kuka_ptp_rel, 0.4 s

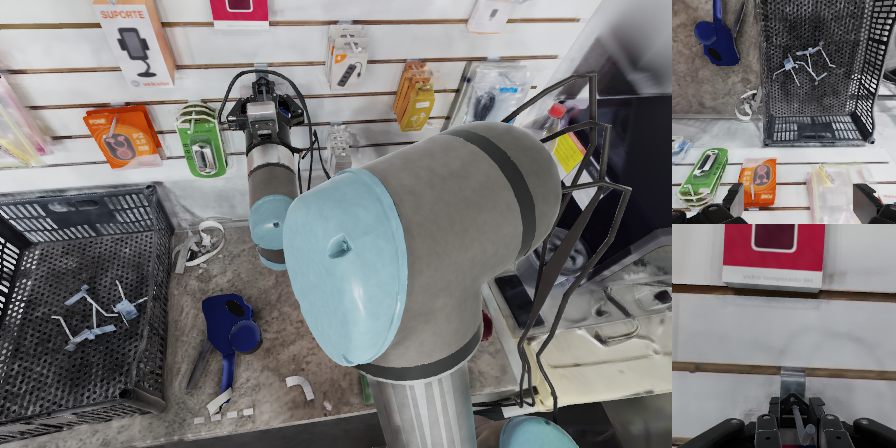R joints 113 -54 110 -236 -112 177, 647 -2 483, 100 0 0, 0 -100 6, 27. L joints 72 -125 111 -103 -81 -16, 380 363 623, 49 1 -87, 0 100 0, 88. Camera 59 -2 930, 52 -16 -84, -16 -98 9

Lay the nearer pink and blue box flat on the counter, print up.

R: PTP_REL {A1 0.02, A2 -0.06, A3 -0.04, A4 0.19, A5 -0.02, A6 0.00}
R: GRIP(0.3)
